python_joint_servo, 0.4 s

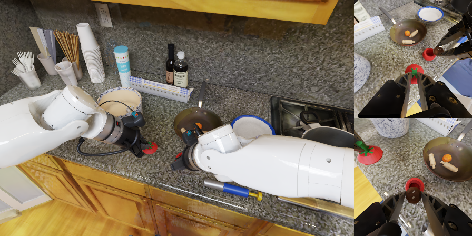R joints 35 -64 -34 -111 140 26 -29, 465 37 70, 42 32 -85, 61 -79 0, 32. L joints -43 -21 39 -114 -94 52 -11, 461 170 114, 38 -40 -83, -72 -69 0, 9. Camera 87 -15 668, 68 15 -72, 21 -98 0
right.servo_j([0.607, -1.117, -0.597, -1.933, 2.446, 0.457, -0.508])
right.gripper.move(0.032)
left.servo_j([-0.759, -0.359, 0.684, -1.981, -1.632, 0.910, -0.187])
left.gripper.move(0.009)

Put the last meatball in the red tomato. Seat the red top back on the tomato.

right.gripper.move(0.000)
left.servo_j([-0.846, -0.413, 0.790, -1.980, -1.681, 0.862, -0.187])
left.gripper.move(0.000)
